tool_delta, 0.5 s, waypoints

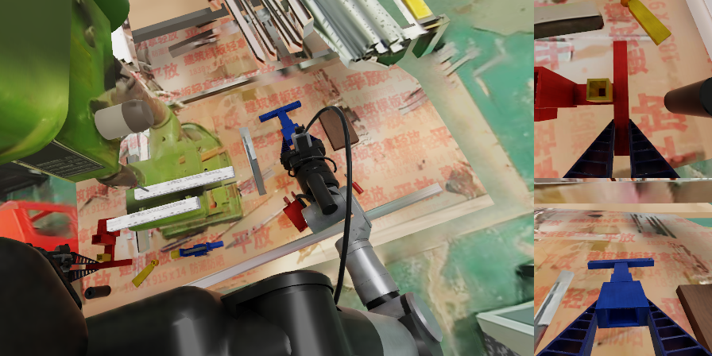R -7 769 361, -32 36 88, 94 0 34, 54. L -611 828 -9, 55 83 4, 12 -2 -99, 18. Camera 843, -11 95 29, 99 11 0

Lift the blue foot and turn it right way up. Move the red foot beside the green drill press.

R537497474501500500460 L529501457500500500482
